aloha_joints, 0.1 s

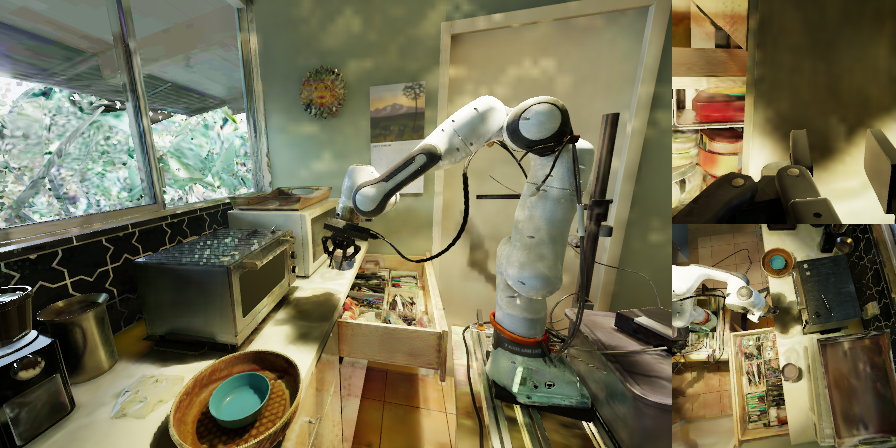R joints -3 -13 -2 -139 4 144 70, 531 -39 159, 28 3 -96, 94 20 28, 31. Camera 202 768 495, 36 -91 -21, -93 -36 -4
[-0.047, -0.218, -0.043, -2.423, 0.068, 2.506, 1.227, 0.35]

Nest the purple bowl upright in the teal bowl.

[-0.104, -0.153, -0.166, -2.338, 0.138, 2.456, 1.042, 0.36]
